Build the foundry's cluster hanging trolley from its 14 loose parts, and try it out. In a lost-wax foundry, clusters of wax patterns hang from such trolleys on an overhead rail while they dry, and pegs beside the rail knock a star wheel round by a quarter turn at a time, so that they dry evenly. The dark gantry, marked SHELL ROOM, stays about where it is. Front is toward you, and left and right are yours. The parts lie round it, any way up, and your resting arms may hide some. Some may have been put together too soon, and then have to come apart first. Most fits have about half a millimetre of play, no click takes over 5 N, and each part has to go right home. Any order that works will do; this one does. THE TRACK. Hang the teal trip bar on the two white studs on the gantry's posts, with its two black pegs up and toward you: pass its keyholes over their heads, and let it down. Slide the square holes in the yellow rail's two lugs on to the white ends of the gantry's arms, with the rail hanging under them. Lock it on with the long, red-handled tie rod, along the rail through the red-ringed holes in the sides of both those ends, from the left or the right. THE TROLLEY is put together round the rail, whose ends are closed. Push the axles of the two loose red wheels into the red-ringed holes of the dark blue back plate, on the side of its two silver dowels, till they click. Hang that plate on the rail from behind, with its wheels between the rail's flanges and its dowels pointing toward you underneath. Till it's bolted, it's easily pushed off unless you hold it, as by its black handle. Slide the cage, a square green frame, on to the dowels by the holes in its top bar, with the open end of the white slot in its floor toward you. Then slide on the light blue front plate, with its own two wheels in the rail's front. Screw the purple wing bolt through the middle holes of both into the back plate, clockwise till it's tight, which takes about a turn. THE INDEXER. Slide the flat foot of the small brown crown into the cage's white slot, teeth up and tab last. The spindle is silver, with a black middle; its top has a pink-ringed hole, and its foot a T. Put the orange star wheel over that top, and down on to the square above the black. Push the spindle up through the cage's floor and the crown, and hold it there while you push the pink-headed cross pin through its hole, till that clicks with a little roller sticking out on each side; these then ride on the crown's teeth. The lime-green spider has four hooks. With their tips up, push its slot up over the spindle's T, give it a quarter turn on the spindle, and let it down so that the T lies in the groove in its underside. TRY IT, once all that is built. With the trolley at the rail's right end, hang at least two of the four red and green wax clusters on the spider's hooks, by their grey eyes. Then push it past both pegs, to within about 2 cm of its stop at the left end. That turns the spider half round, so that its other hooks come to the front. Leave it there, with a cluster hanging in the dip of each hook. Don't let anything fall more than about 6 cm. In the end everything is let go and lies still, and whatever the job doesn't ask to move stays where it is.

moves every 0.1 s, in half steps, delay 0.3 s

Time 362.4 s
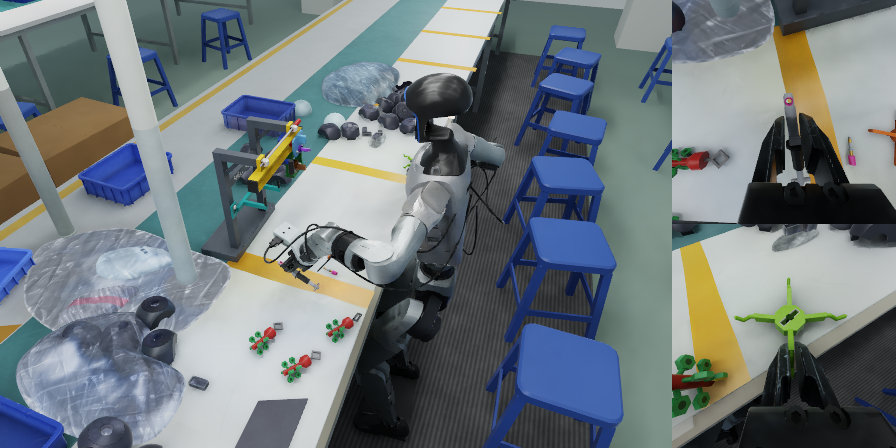C539 R577721603446559560578508562006e610668536 L469701463444570543561500579013e524653411

L547378582537552568490
L564390574533554567490
L577400568529556565490
L592416560525558564490
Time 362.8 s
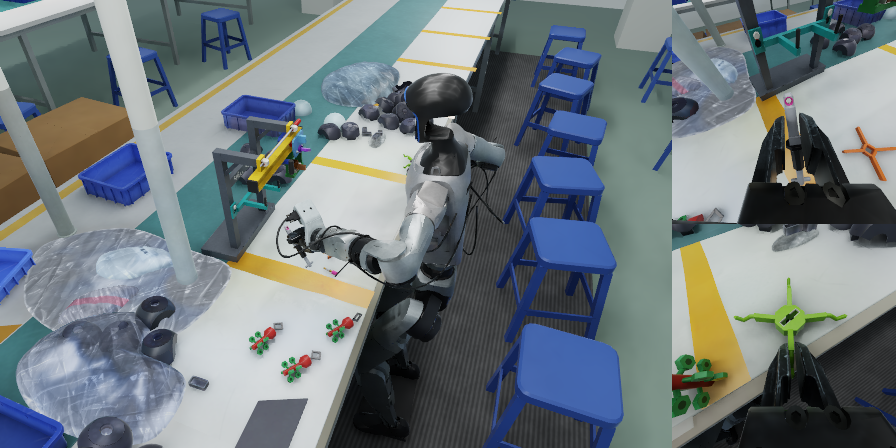C539 R577721603446559560578508562006e610668536 L473687474438540568576509564013e529650408

L603428553525560562490e511542495
L611450542522562560490e512554498
L615462533519560561490
L612480522514558559490
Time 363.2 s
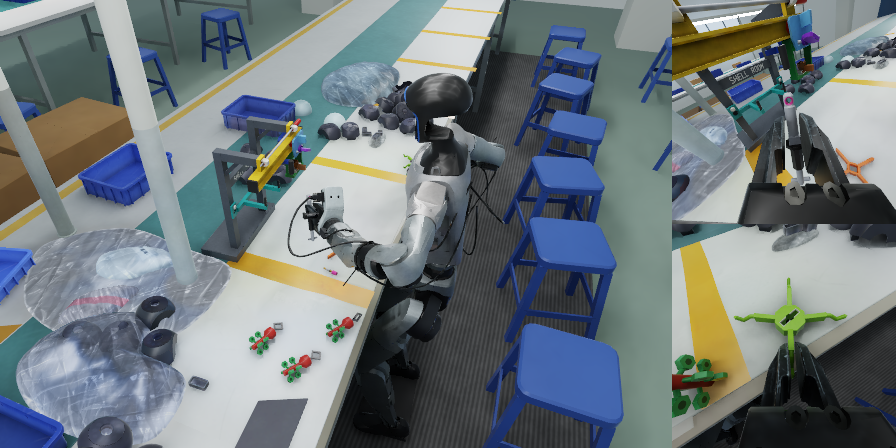C539 R577721603446559560578508562006e610668536 L488671487460504591587532537013e531654408

L609500514511556552490
L584512506506544539490
L562518503506532529490
L534512501502518514490
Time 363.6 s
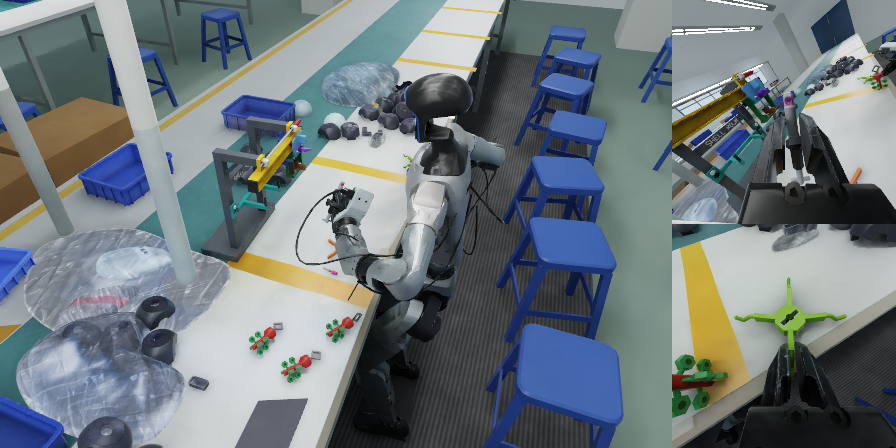C539 R577721603446559560578508562006e610668536 L505667491491487599582556515013e532663408

L516504500501508506490
L506498499
L502496498
L502494498
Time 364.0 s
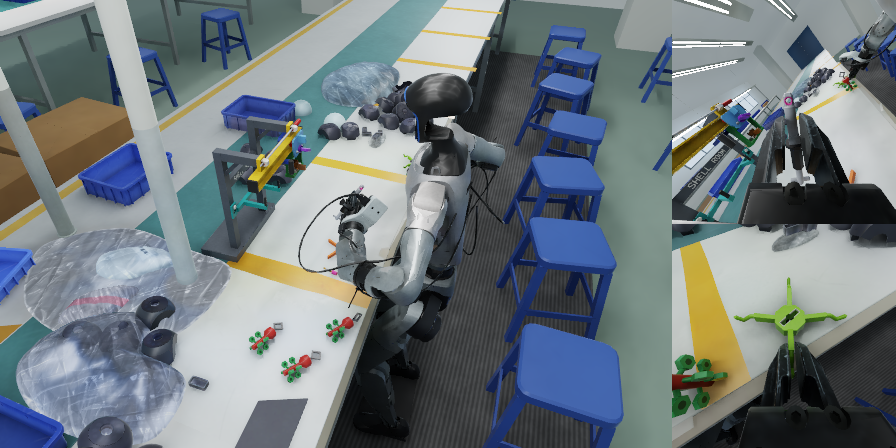C539 R577721603446559560578508562006e610668536 L514670492510485598573568503013e531669410

L502496498
L502496500
L500494500
L500494500
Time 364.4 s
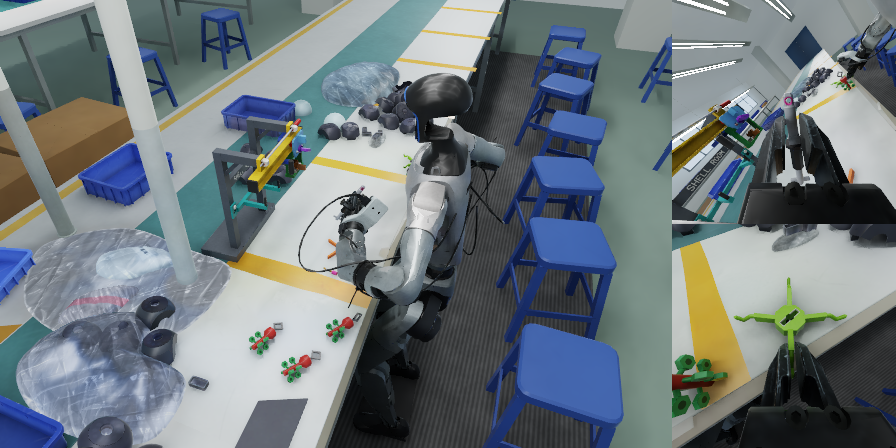C539 R577721603446559560578508562006e610668536 L515670492511486598573569502013e531668410

L498496500
hold
hold
hold
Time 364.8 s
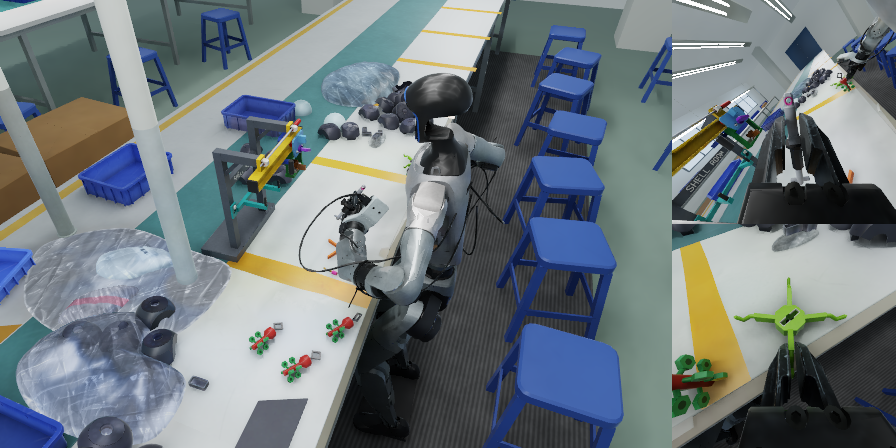C539 R577721603446559560578508562006e610668537 L515670492512485598573568502013e531668410

R501486504
R501472508
R497442518506492503495
R488414529515484510495
R475398531526466516495
R468394528533454521495
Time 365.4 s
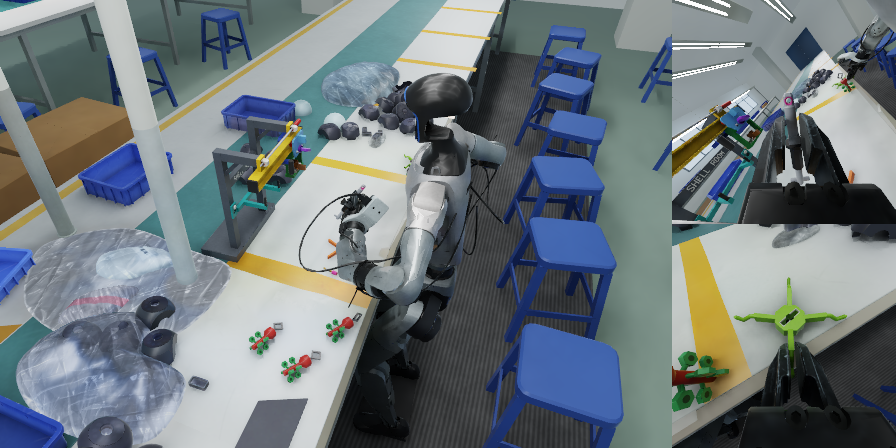C539 R578719603447561558578508562006e611667537 L515669492511485598573568502013e531668410

R462390523537446522495
R460390514537444522495
R441396487529446520495
R426406465520450517495
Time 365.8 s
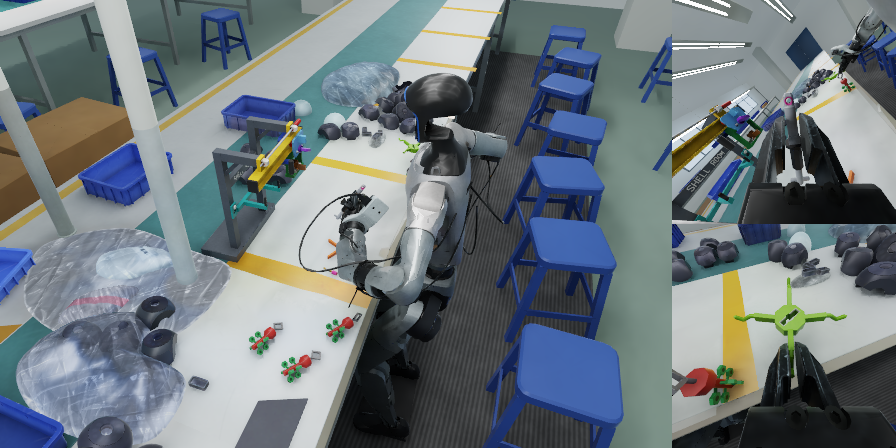C539 R573705606430549552562507578005e611663540 L515669492511485598573568502013e531668410

R413414445514450514495
R404412440512450518495
R406432426516450514495
R409448414523452509495
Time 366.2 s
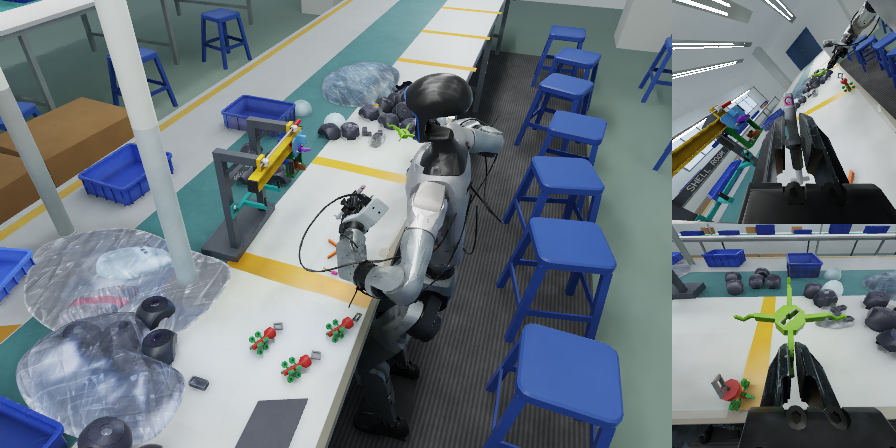C539 R563690603412536531534501594005e609661544 L515669492511485598573568502013e531668410

R413460403531452509495
R416468399533454507495
R416474397531454507495
R418476395529454506495
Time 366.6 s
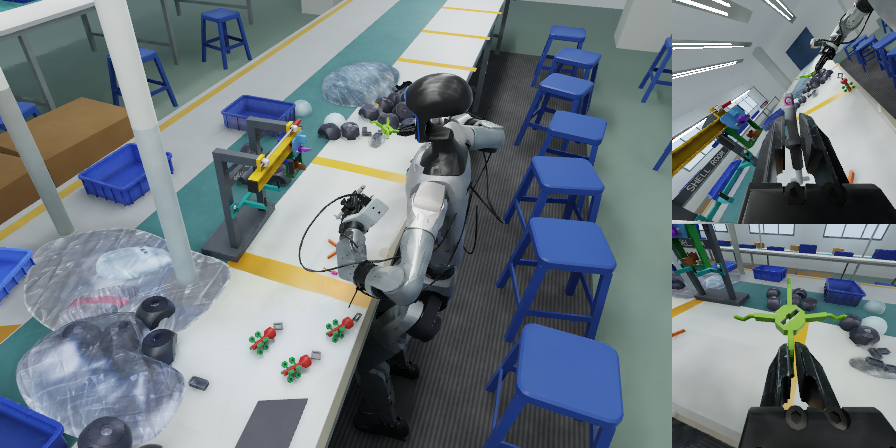C539 R548680590404529506505494600005e609658545 L515669492511485598573568502013e531668410

R427492390521460507495
R436506386513466510495e493504509
R442518383505472511495e491512507
R442522381503472510495
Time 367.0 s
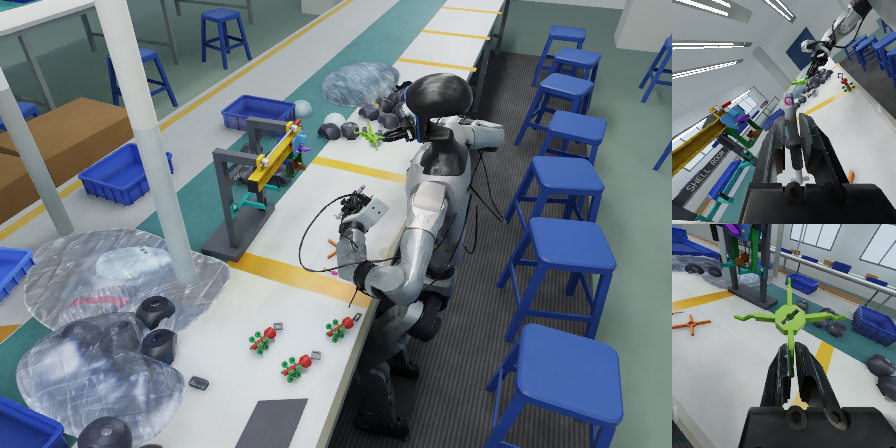C539 R534677572405528485479478595005e609658545 L515669492511485598573568502013e531668410

R443524379503472510495
R447528379501472510495
R449530377501474508495
R449530377499474508495
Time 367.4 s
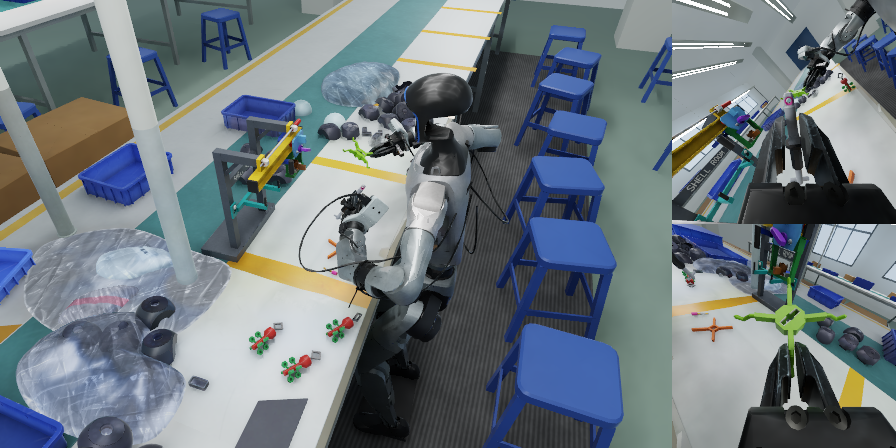C539 R524681553408524470464474590005e607660547 L515669492511485598573568502013e531668410

R453534376499474506495
R457536375499474506495
R462540373499476504495
R464540372497476506495
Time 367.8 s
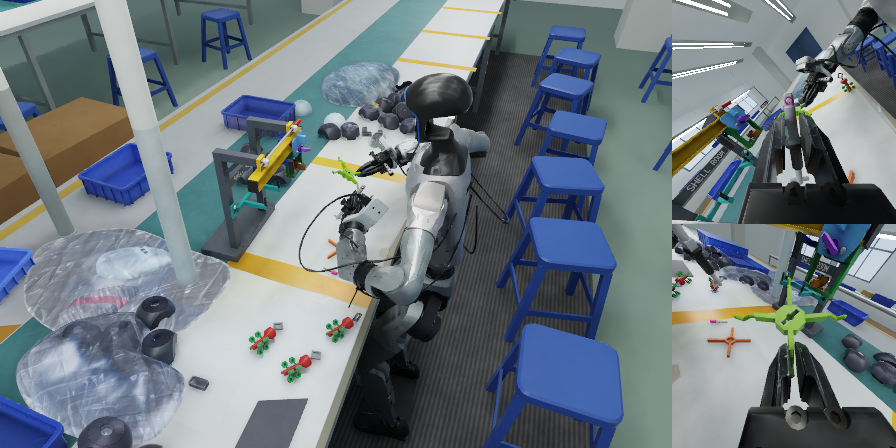C539 R513687531413520455451471582005e599670549 L515669492511485598573568502013e531668410

R471536381499478504495
R475534391499480504495e437544487
R478528400501480504495e439534487
R480524402499480506495
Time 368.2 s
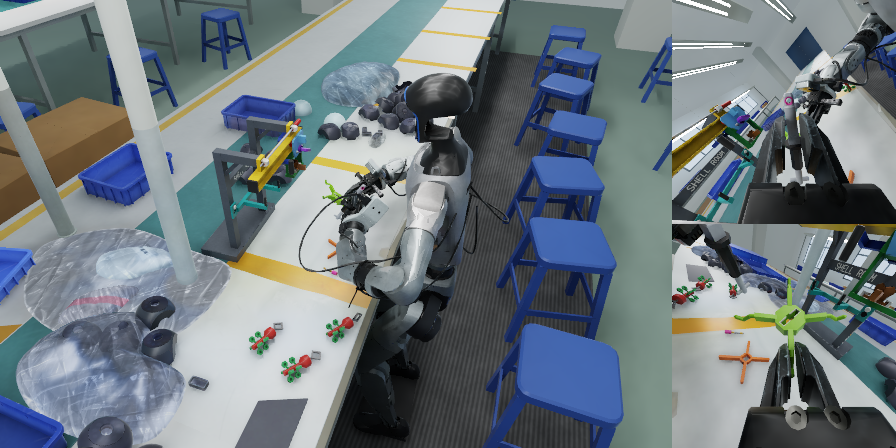C539 R505693511419517444442470576005e588680548 L515669492511485598573568502013e531668410

R496500429497486504495
R515478454499490504495
R516468476499492506495
R509470481497494508495
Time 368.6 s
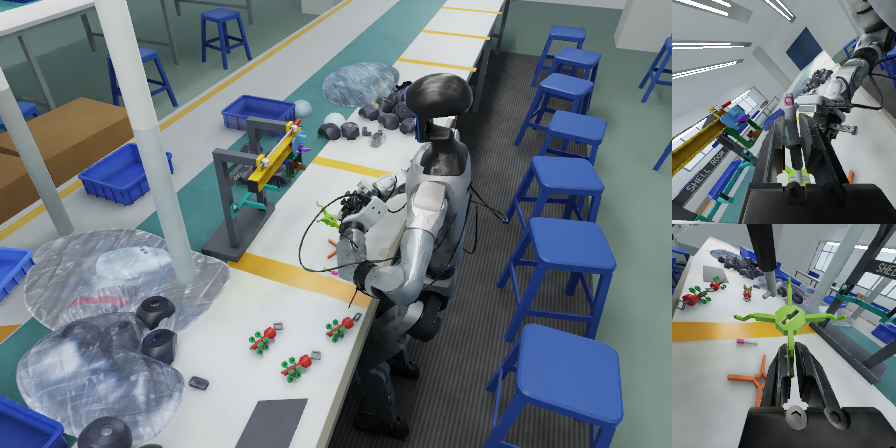C539 R501698498423517438436469571005e580686545 L515669492511485598573568502013e531668410

R502480486497496508495
R502480486497496506495
R502480486497496506495
R502482486497496506495
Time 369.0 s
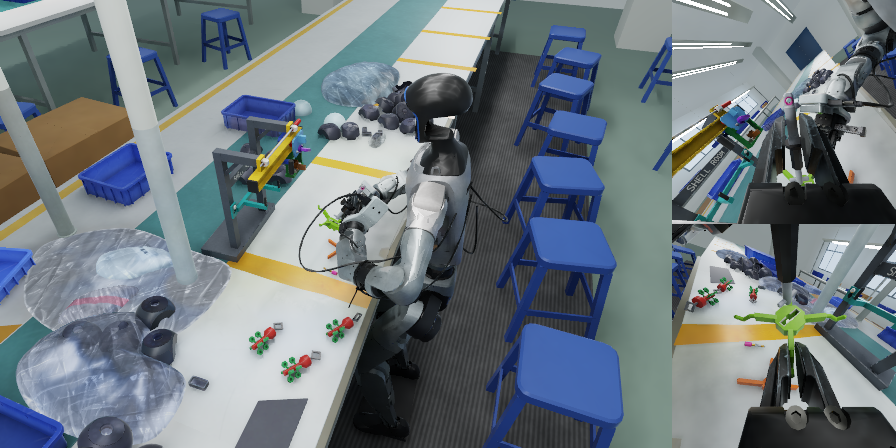C539 R503697495425518437435469569005e580686545 L515669492511485598573568502013e531668410

R501486490497496506495
R501490492
R499492496
hold
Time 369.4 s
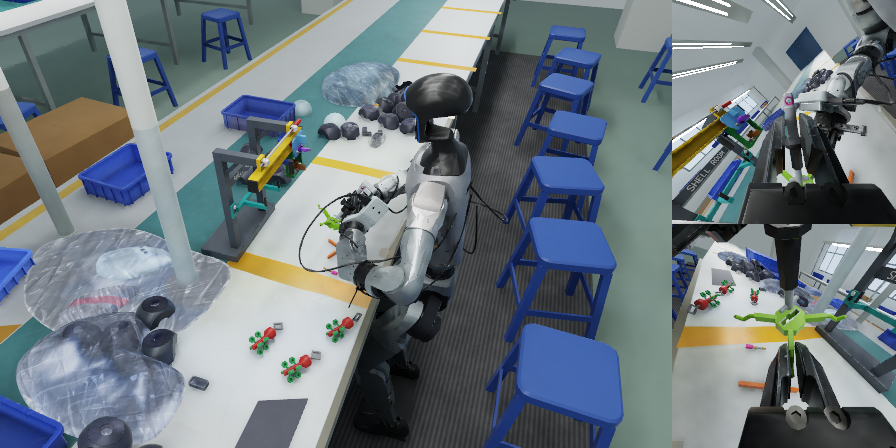C539 R503696494425517436434469569005e580686545 L515669492511485598573568502013e531668410

hold
hold
hold
R502500500504500503495
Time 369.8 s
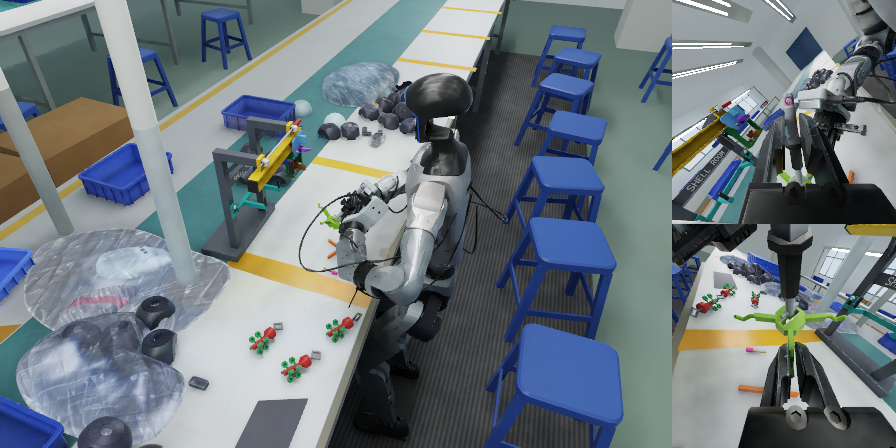C539 R503695494425515435434468568006e579686545 L515669492511485598573568502013e531668410

R502498502507500505495
R501498504511498506495
R501496504513498506495
R502496502509498505495
R504498503
R504498501
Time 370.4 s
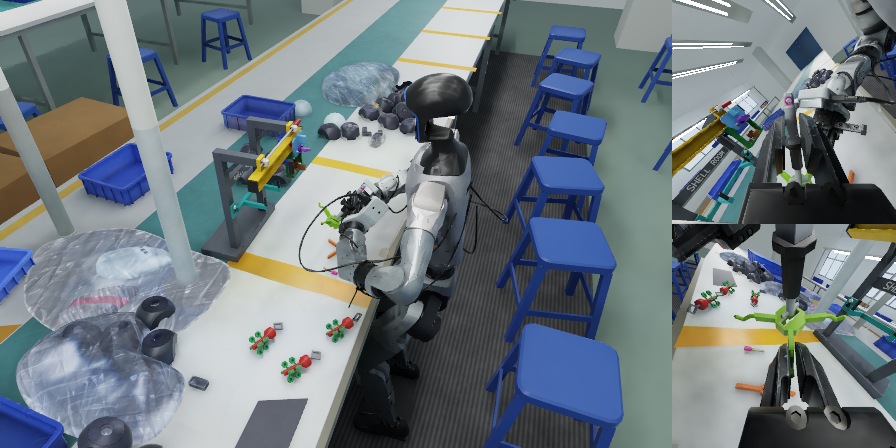C539 R503694494425516436435464567006e579686546 L515669492511485598573568502013e531668410

R504496501
R504498501
hold
R501504504
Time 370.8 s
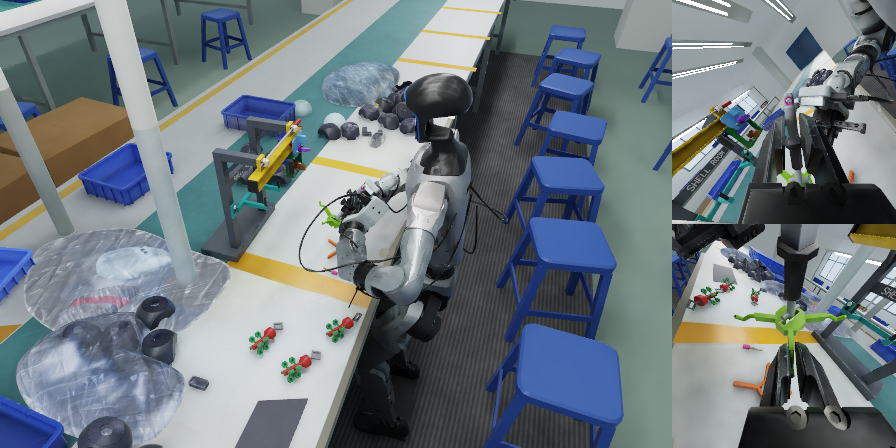C539 R504694494425516435435461565006e579686546 L515669492511485598573568502013e531668410

hold
hold
hold
hold
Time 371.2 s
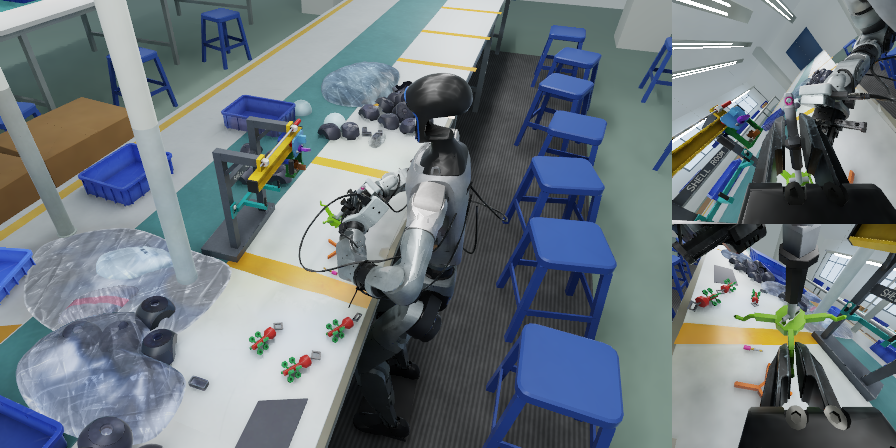C539 R504693494426516435435461565006e579686546 L515669492511485598573568502013e531668410

hold
R500496500
R500494500
R502494500
R502494500
R504492501
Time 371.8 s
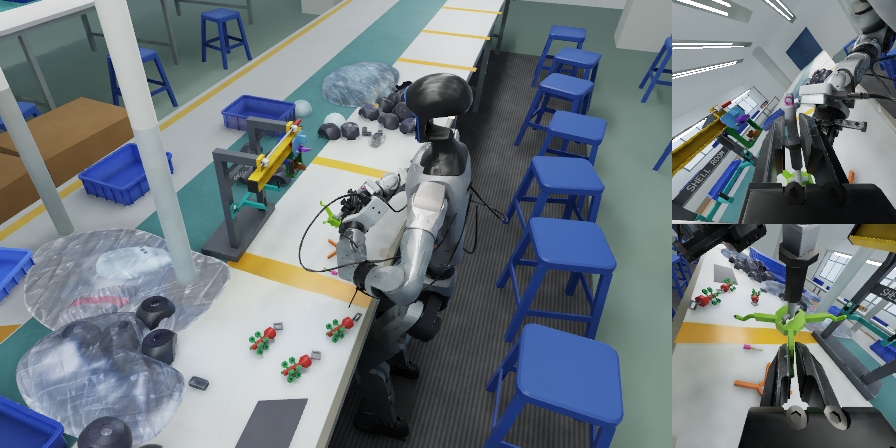C539 R504693494425516435435460565006e580685547 L515669492511485598573568502013e531668410

R504492501
R506490501
R504494501
R504492499
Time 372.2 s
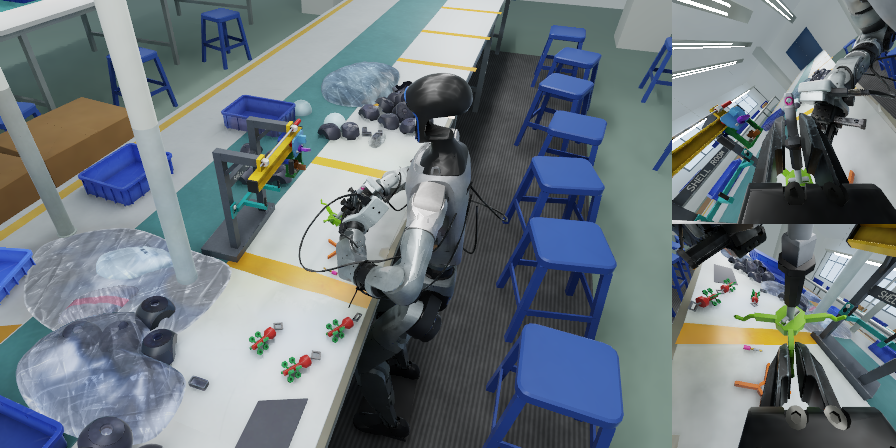C539 R505692494425517436435460565006e580685547 L515669492511485598573568502012e531668410

R504490499
R506488499
R500500500500500500495 L496502499
R500500500 L496504499
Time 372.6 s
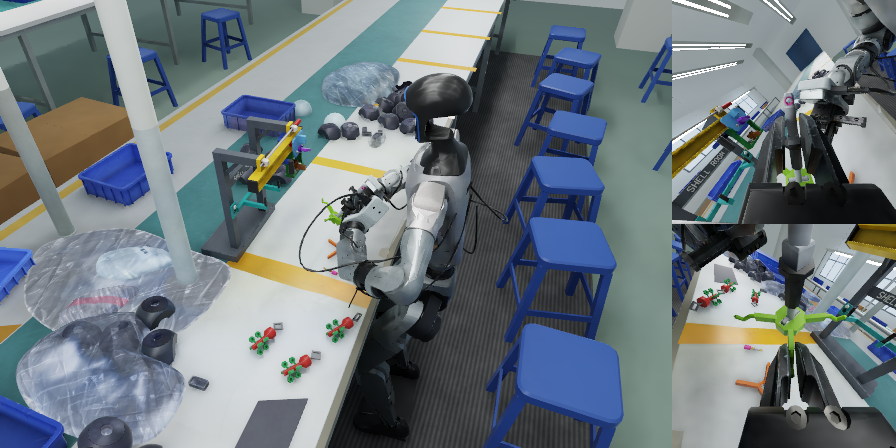C539 R505692495425517436435460565006e580685547 L515669492512484598573568502012e531668410

L494504499
L496502499
L496502499
R500498498498502502495
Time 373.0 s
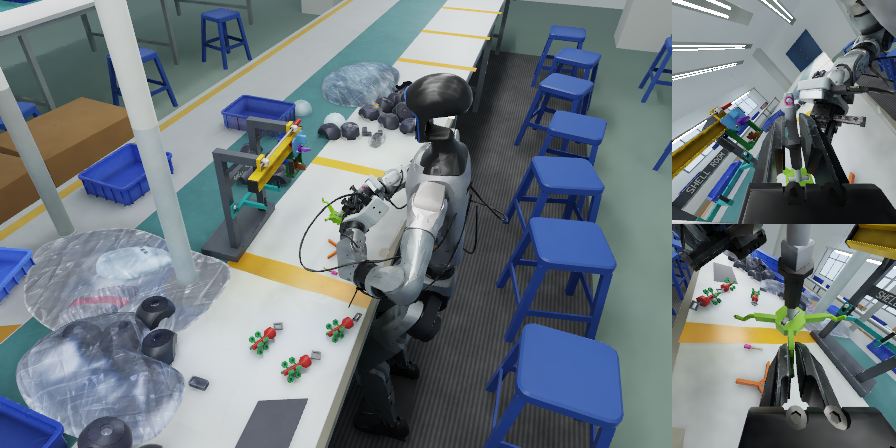C539 R505691495425518436435460565006e581685547 L515669492512484598573568502012e531668410

R501498496496504501495
R503498494496506501495
R503498494495508503495
R505496495 L506494501
R505496497 L508492499506504501490
R506494499 L508492501504504501490
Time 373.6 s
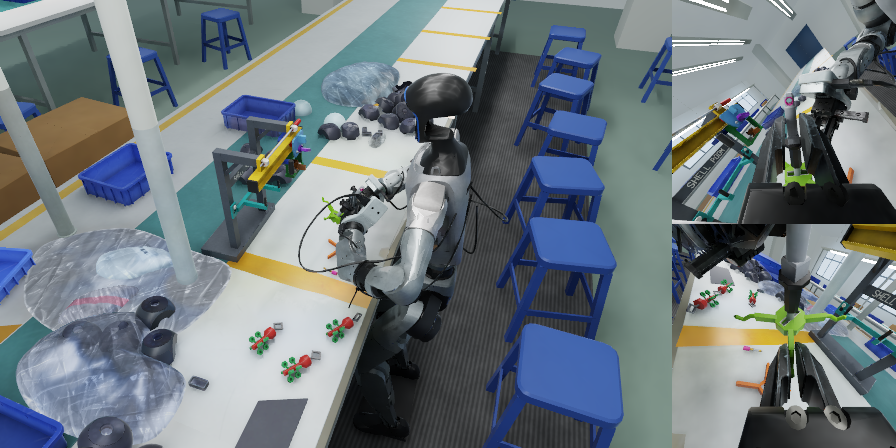C539 R505691495423516439438461568006e582685546 L514671492510487599573568502012e531668410

R508494499 L508494501
R508494497 L506496501
R507494497
R507494497
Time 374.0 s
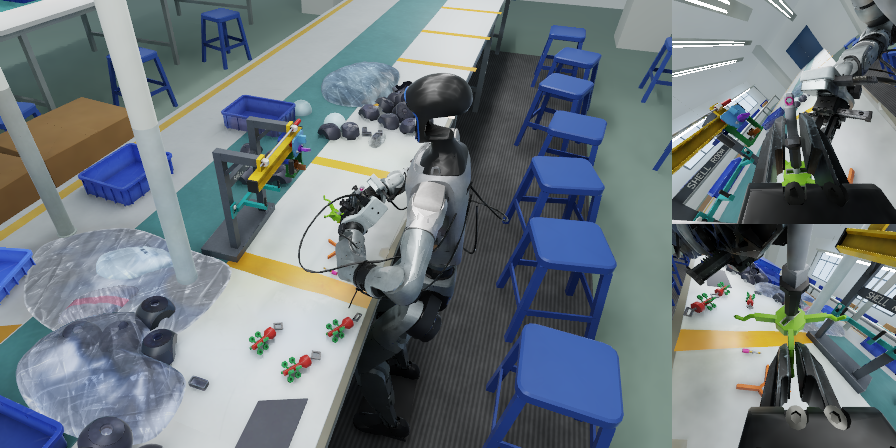C539 R506690495421514440440461569006e583685546 L514670492511485598573568502012e531668410

R508492497
R508492497
R500500500
R500500500
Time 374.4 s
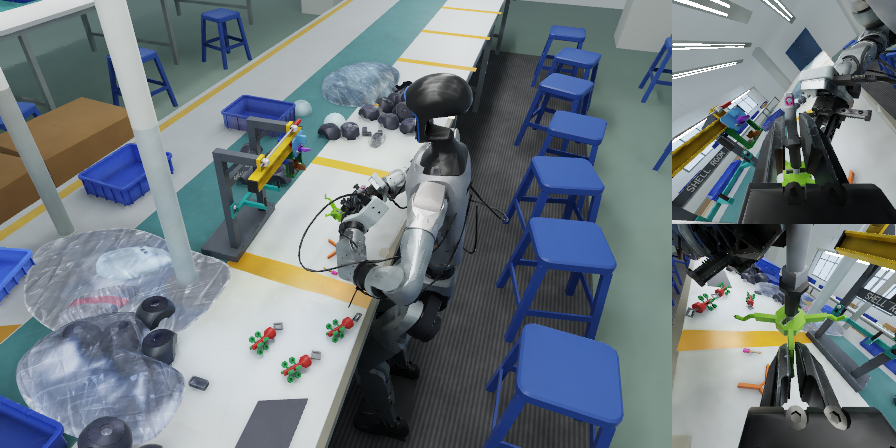C539 R507689495421515440440460569006e583685546 L515669492512485598573568502012e531668410

hold
hold
hold
hold
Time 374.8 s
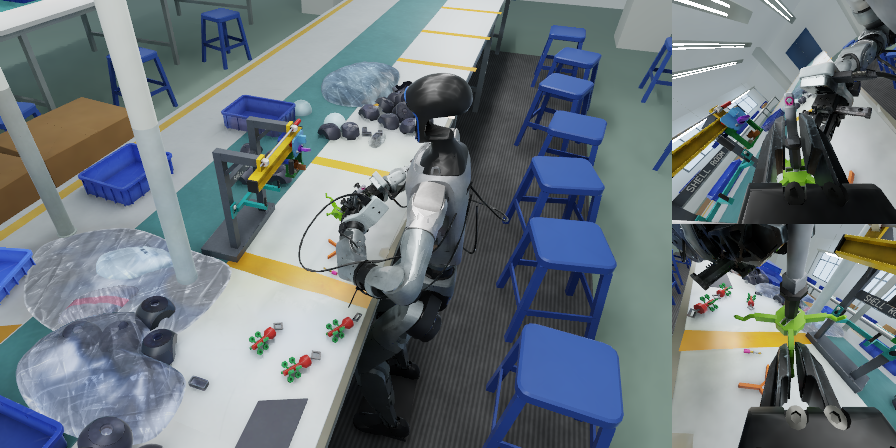C539 R507688495422515440440460569006e584684546 L515669492512485598573568502012e531668410

R502500500498502502495
R504498501
R500496502506494503495
R497496504514482502495
R495496505518476503495
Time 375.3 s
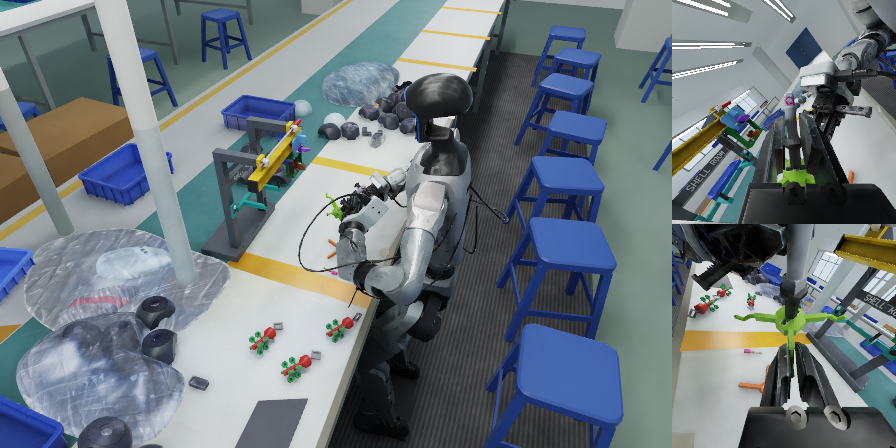C539 R508688495421514440440461570006e583684547 L515669492511485598573568502012e531668410

R495498505518476501495
R493498505518476501495
R495498505518476501495
R495498505516476500495
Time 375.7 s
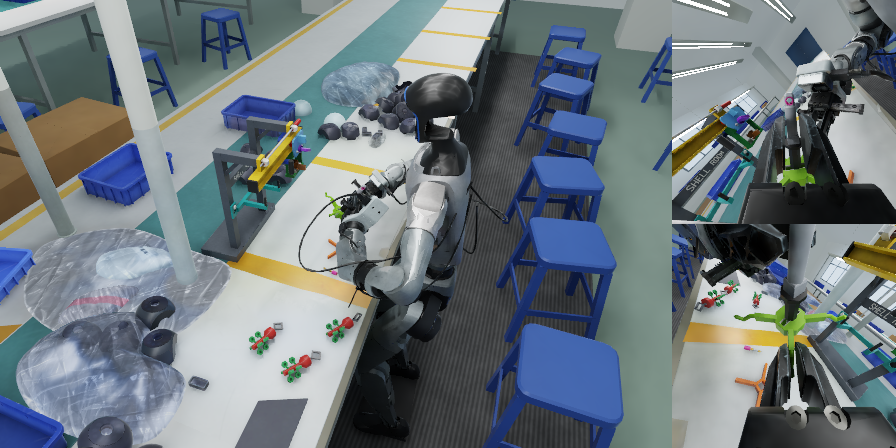C539 R507687496428519433433453558006e580682550 L515669492511485598573568502012e531668410

R493496505518474501495
R493496505518476501495
R493496505518476499495
R493496505518476501495
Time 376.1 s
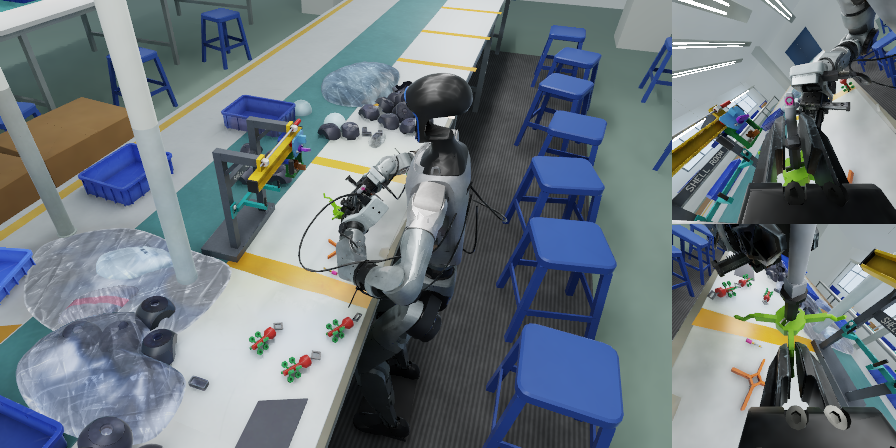C539 R506687496437525426427448544006e575679554 L515670492512485598573568502012e531668410

R493496505518474501495
R493496505518474501495
R493496503518474501495
R493496503518476499495
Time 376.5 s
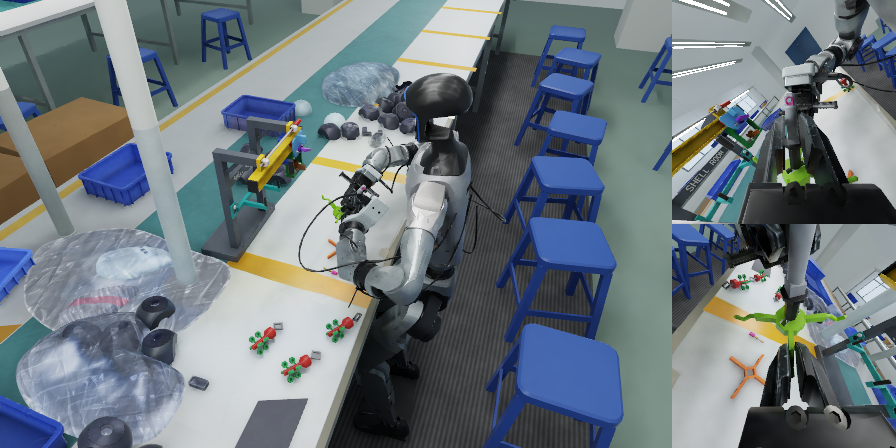C539 R505686497450535421422442524006e568676557 L515670492512485598573568502012e531668410

R493498503518476499495e460474508
R493498503518474499495
R493498503516474498495
R493498503516476498495
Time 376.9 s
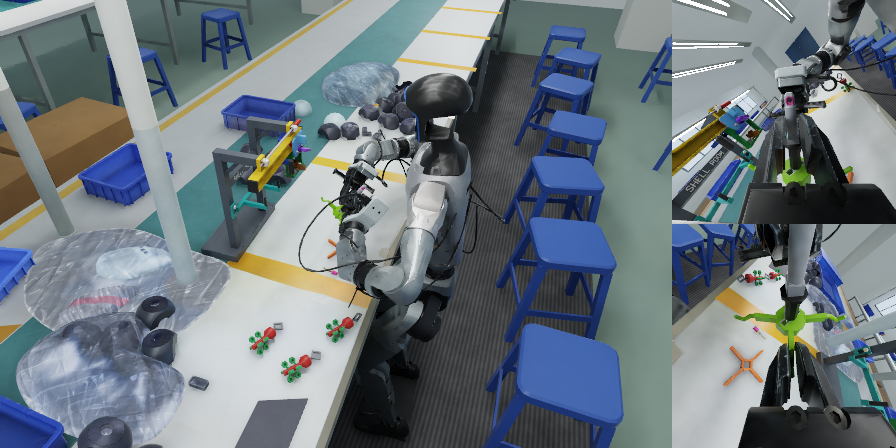C539 R504685497461543418420440507006e562673558 L515670492512485598573568502012e531668410

R493496503518476499495
R493496503518476499495
R494496501518476499495
R494498501518474499495
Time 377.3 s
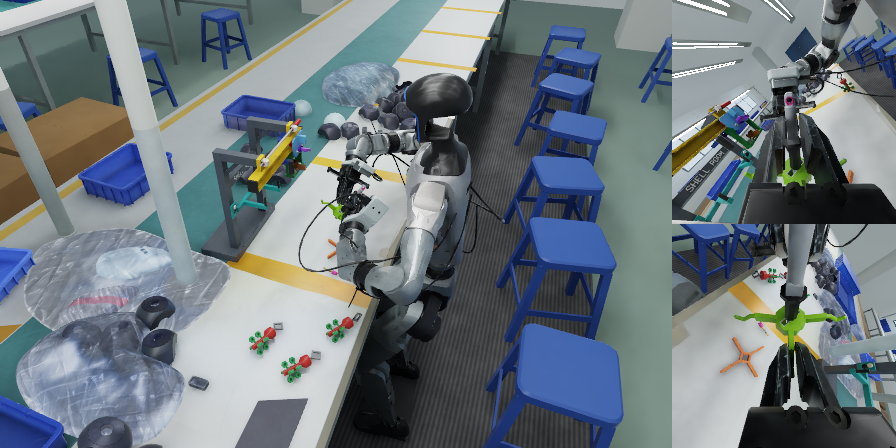C539 R503684497473551418421440489006e554669559 L515670492512485598573568502012e531668410

R494498501518474499495
R494498501520474499495
R494496501520474501495
R494496501520476501495
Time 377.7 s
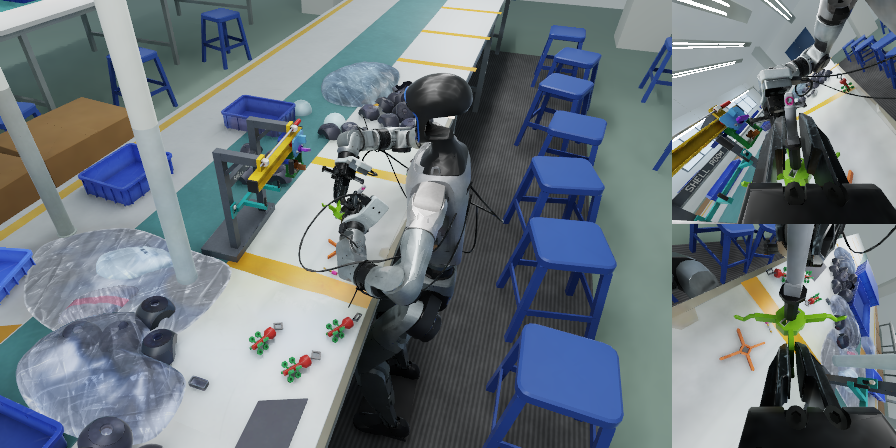C539 R501683496486561422425442468006e546666557 L515670492512485598573568502012e531668410

R494496501520476501495
R494496501520474499495e462460484
R494496501520474501495e462456482
R494498501518476499495
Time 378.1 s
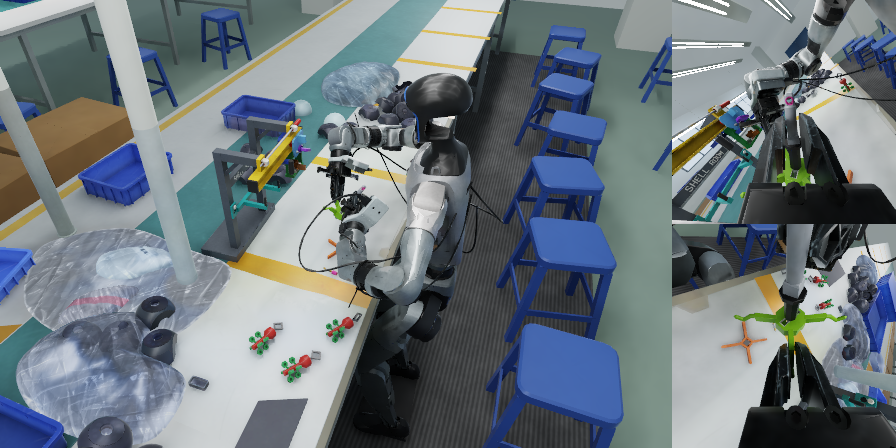C539 R500683496495568427430445453006e540663554 L515670492512485598573568502012e531668410

R494498499518476499495
R500500500500500500495
R500500500500500500495
hold
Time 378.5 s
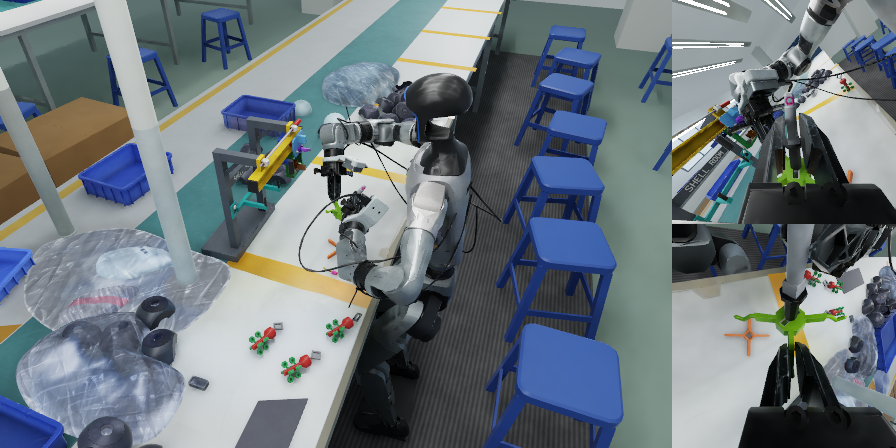C539 R499682495505576436440451437006e534657552 L515670492512485598573568501012e531668410

R496496501506496501495 L498496500
R496496501
R496496501
R494494501504490501495
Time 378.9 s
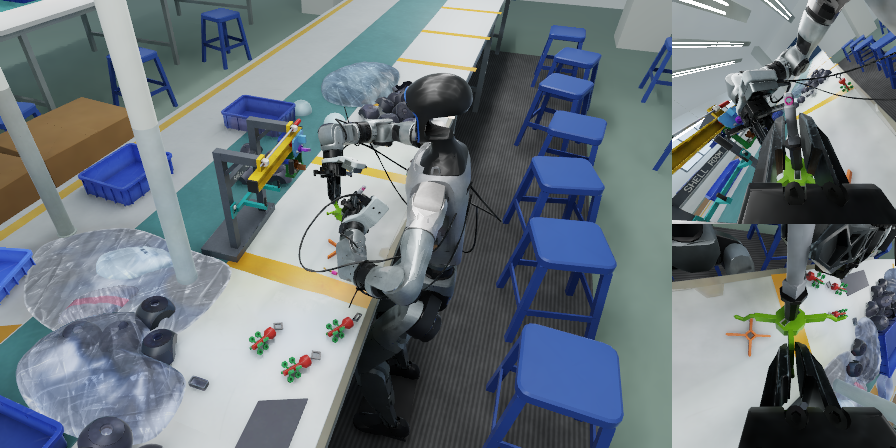C539 R500682495506577436440452436006e533657551 L515670492512485598573568501012e531668410

R492494499506482499495
R488494500508478497495
R492494501507486497495e478468483
R493496503502494498495e489466494
R495498503
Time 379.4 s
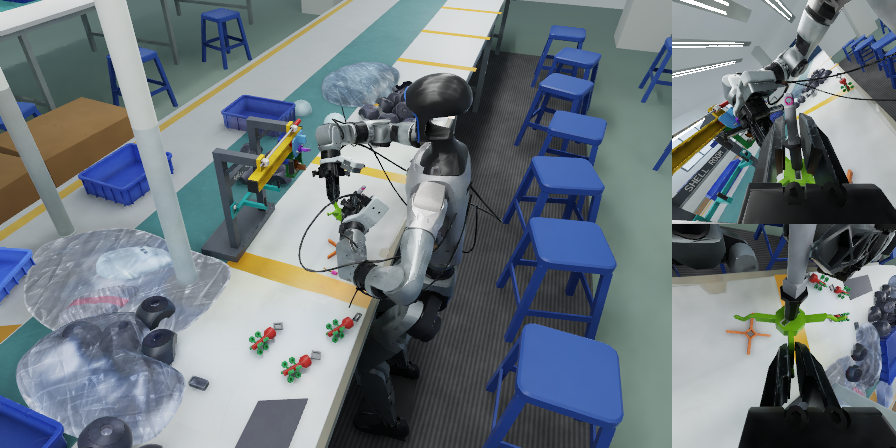C539 R499682494510578439445453431006e531656549 L515670492512485598573568502012e531668410

R495502503
R492502503
R492502503e494480497
R490504503e495476495
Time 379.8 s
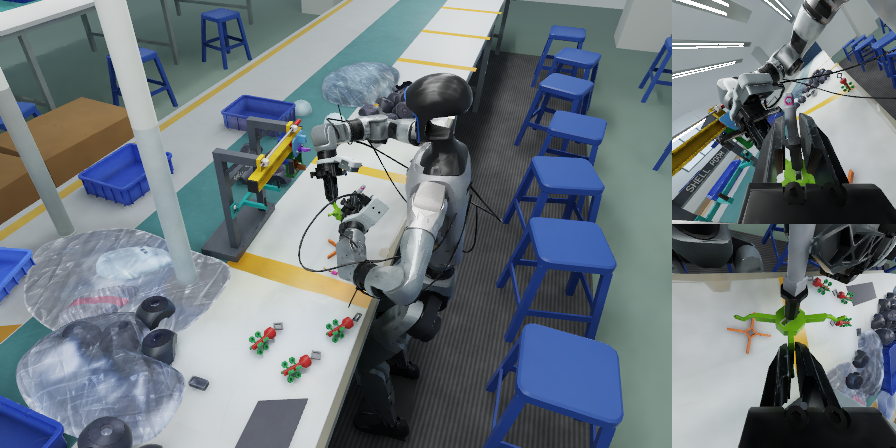C539 R499682494514579440448454428006e529652547 L515670492512485598573568502012e531668410

R493500505
R493500505
R493498505
R493496505
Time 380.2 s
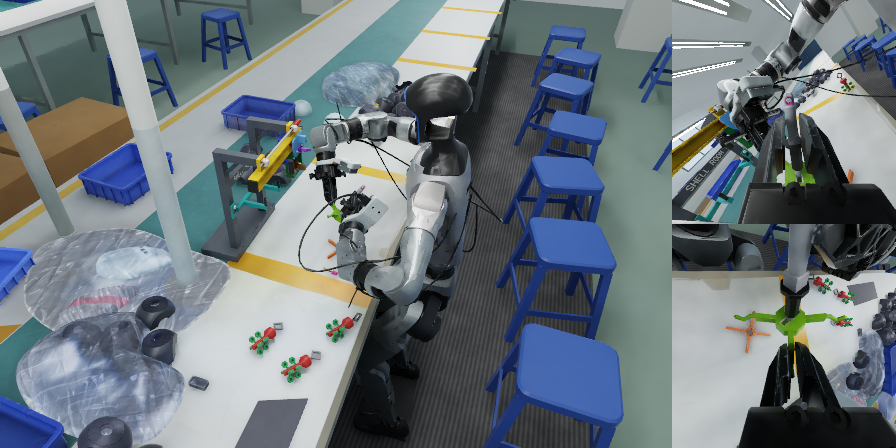C539 R498683493514579440448455427006e529651547 L515670492511485598573568502012e531668410

R493496505
R493496505
R493496505
R493496505
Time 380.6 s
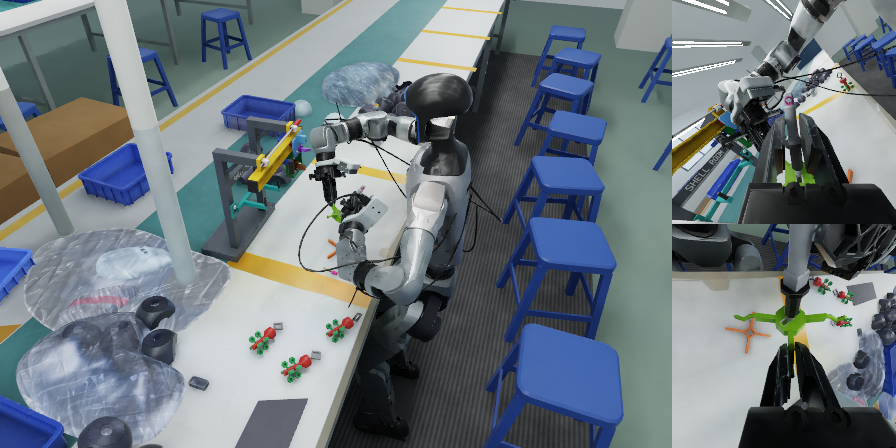C539 R498683493515578440448454428006e529650546 L515670492511485598573568502012e531668410

R493494505
R491492505
R491492505
R493496505
R493496505502502502516
R493496505502502502516
R492494503502502502512
R492492499 L502510502
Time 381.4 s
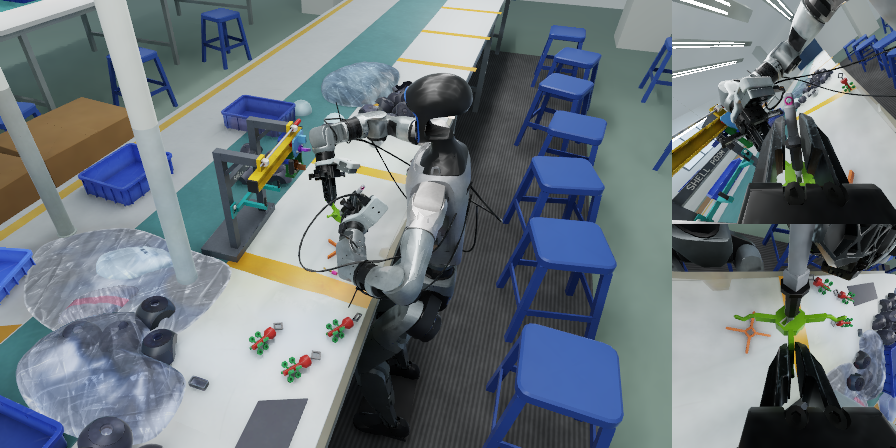C539 R498683494516579441448456427008e528650546 L515669492511484598573568503012e531668410

R494492499 L502510500
R496496497 L502508500
R496496497 L502506500
R498496498 L500506500
